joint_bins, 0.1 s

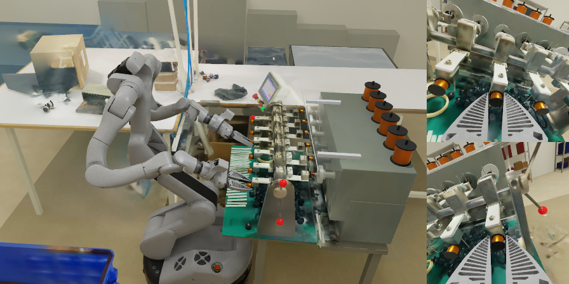R joints -116 -43 13 -137 74 -29 -29, 535 -262 233, 88 15 -45, 0 -95 -31, 28. L joints 100 11 19 -140 -44 45 45, 536 64 237, 88 -15 -45, 0 -95 31, 28. Camera 515 -1549 1341, -9 82 -56, 99 11 0

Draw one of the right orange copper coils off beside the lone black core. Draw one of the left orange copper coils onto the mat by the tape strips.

124 129 130 125 128 129 128 35 131 129 129 125 129 127 128 36
